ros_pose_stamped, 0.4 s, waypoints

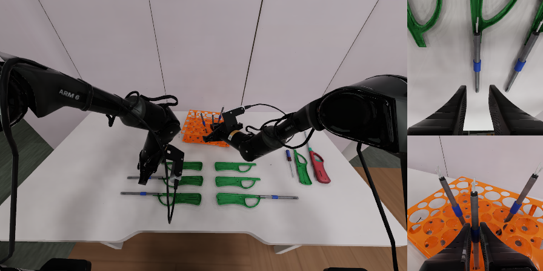R 481 -34 80, 82 46 -34, 49 -87 0, 10. L 284 192 57, -1 44 -90, -100 -1 1, 23. Camera 22 2 479, 71 1 -70, 2 -100 1
right_pose: {position: {x: 0.4807, y: -0.0342, z: 0.0796}, orientation: {x: -0.793, y: -0.206, z: -0.555, w: 0.146}}
right_gripper: {position: 0.0097}
left_pose: {position: {x: 0.2842, y: 0.1918, z: 0.0570}, orientation: {x: -0.692, y: 0.686, z: 0.163, w: 0.154}}
left_gripper: {position: 0.0227}

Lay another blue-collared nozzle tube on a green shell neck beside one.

right_pose: {position: {x: 0.4727, y: -0.0383, z: 0.0836}, orientation: {x: -0.762, y: -0.198, z: -0.596, w: 0.156}}
right_gripper: {position: 0.0004}
left_pose: {position: {x: 0.2848, y: 0.1915, z: 0.0562}, orientation: {x: -0.691, y: 0.688, z: 0.161, w: 0.154}}
left_gripper: {position: 0.0241}
